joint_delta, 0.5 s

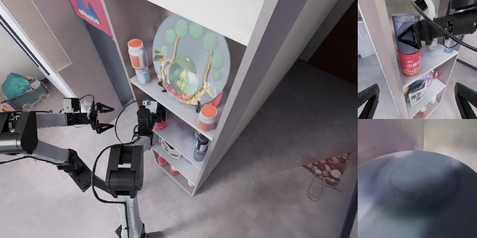R joints 40 125 71 38 8 2, 472 144 182, 83 50 -26, 52 -86 0, 86. L joints 45 80 24 0 77 55, 274 260 186, 77 -60 -19, -61 -79 1, 98. Camera 138 -305 921, 40 35 -85, 66 -75 0

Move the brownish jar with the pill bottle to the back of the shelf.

R500508480520500500512
